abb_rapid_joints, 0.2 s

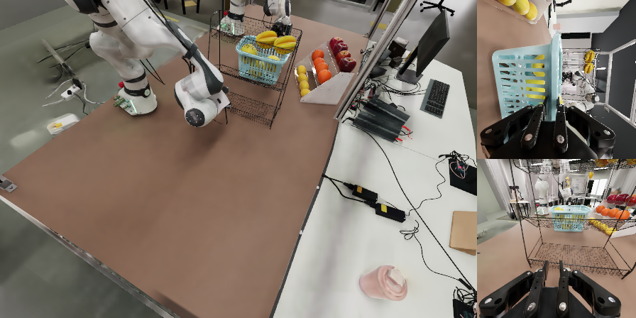R joints -59 21 47 -133 43 109 -142, 425 -411 165, -21 85 -47, 97 24 0, 27. L joints 49 28 -53 -147 -88 117 74, 400 242 175, 10 -99 -9, 3 -9 100, 22. Camera 862 -1146 877, -22 53 -82, 88 47 7
T_ROB_R: MoveAbsJ [-59.1,21.0,47.1,-132.8,43.1,109.4,-142.4], vmax, fine, tool0;
T_ROB_R: g_MoveTo 26.6;
T_ROB_L: MoveAbsJ [48.9,28.0,-52.6,-147.4,-87.8,117.4,74.3], vmax, fine, tool0;
T_ROB_L: g_MoveTo 22.1;

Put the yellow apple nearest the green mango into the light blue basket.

T_ROB_R: MoveAbsJ [-59.0,21.6,47.0,-132.7,43.1,109.5,-142.5], vmax, fine, tool0;
T_ROB_R: g_MoveTo 26.5;
T_ROB_L: MoveAbsJ [49.4,34.0,-50.2,-144.3,-83.2,114.4,76.1], vmax, fine, tool0;
T_ROB_L: g_MoveTo 51.7;
